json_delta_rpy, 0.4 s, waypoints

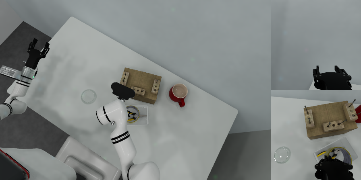R 370 -102 99, 20 3 -98, 9 -100 -1, 6. L 453 421 176, 98 16 14, 16 -99 5, 62. Camera 258 -222 986, 25 13 -96, 49 -87 1

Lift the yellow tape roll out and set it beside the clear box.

{"right": {"position": {"x": -27.5, "y": -7.2, "z": 35.0}, "rotation": {"roll": -0.1, "pitch": -0.3, "yaw": -8.0}, "grip": 0.00}}
